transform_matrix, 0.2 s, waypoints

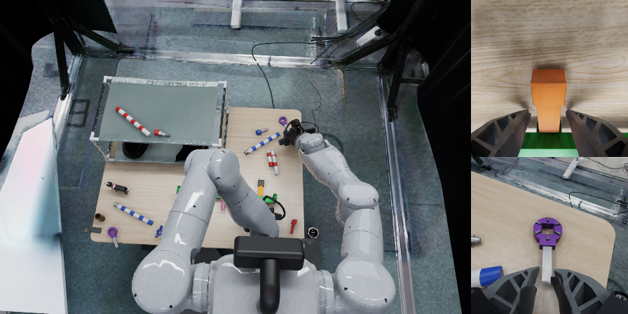R 638 -134 17, 66 24 -71, 40 -92 5, 18. L 308 -22 14, 48 -1 -88, 3 100 0, 35. Camera -23 53 1304, 38 2 -92, 5 -100 0
right matrix: 0.638 0.395 0.661 0.638 0.316 -0.917 0.243 -0.134 0.702 0.054 -0.710 0.017; gripper: 0.018
left matrix: -0.876 0.030 0.481 0.308 0.029 1.000 -0.011 -0.022 -0.481 0.004 -0.877 0.014; gripper: 0.035

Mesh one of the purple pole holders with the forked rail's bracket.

right matrix: 0.636 0.398 0.662 0.643 0.322 -0.916 0.241 -0.133 0.702 0.059 -0.710 0.012
left matrix: -0.876 0.031 0.481 0.308 0.029 1.000 -0.012 -0.022 -0.481 0.004 -0.877 0.015
